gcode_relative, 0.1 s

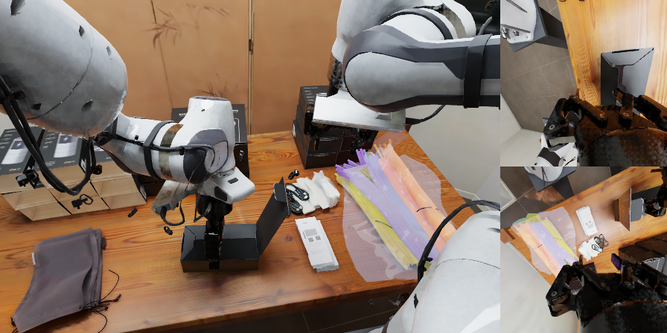R 345 -254 279, 9 -3 -100, 34 94 0, 70. L 254 14 86, -35 7 -93, 92 -16 -36, 81. Camera -117 6 720, 70 -12 -70, -17 -99 0

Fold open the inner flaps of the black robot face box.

T1 G91 G1 X0.0 Y0.0 Z0.0 A0.0 B0.0 C0.0 S70.5
T2 G91 G1 X-5.7 Y0.7 Z0.8 A0.1 B0.1 C0.0 S80.4
